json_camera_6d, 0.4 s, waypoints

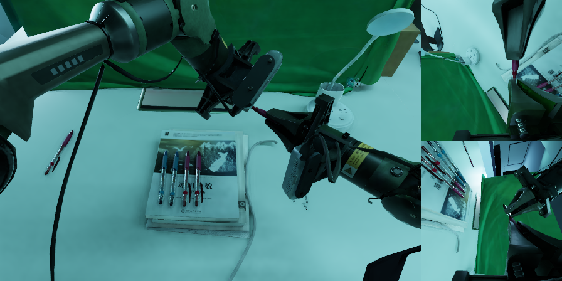R 111 -38 455, -68 -48 55, 5 -78 -62, 10. L 63 -71 480, 48 37 79, -61 80 0, 8. Camera 518, 4 -68 -73
{"right": {"position": [0.111, -0.038, 0.455], "rotation": [-0.728, 0.397, -0.558, 0.052, -0.780, -0.624], "gripper": 0.010}, "left": {"position": [0.063, -0.071, 0.480], "rotation": [0.632, 0.476, -0.611, -0.605, 0.796, -0.005], "gripper": 0.008}}

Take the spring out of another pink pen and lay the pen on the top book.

{"right": {"position": [0.104, -0.041, 0.461], "rotation": [-0.721, 0.397, -0.567, 0.105, -0.746, -0.657], "gripper": 0.000}, "left": {"position": [0.063, -0.070, 0.480], "rotation": [0.634, 0.483, -0.605, -0.609, 0.793, -0.005], "gripper": 0.000}}
